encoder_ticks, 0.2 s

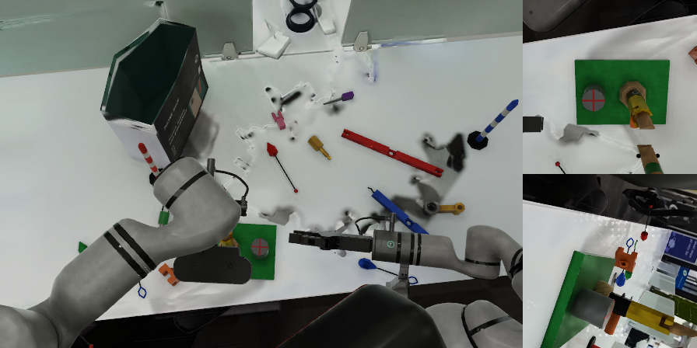R joints -17 93 -135 -72 -7 -49 -90, 260 -132 126, 67 71 -21, -15 40 90, 39. L joints -93 -88 138 79 96 76 -44, 356 -31 238, 20 -16 -97, 61 79 0, 11. Camera 124 49 1017, 30 -20 -93, -57 -82 0
1856,3101,508,1227,1971,1496,1020,39,987,1046,3624,2945,3138,2916,1544,11

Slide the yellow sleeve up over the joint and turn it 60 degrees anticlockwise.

1863,3128,507,1247,1974,1497,1109,40,987,1046,3624,2945,3138,2916,1544,0
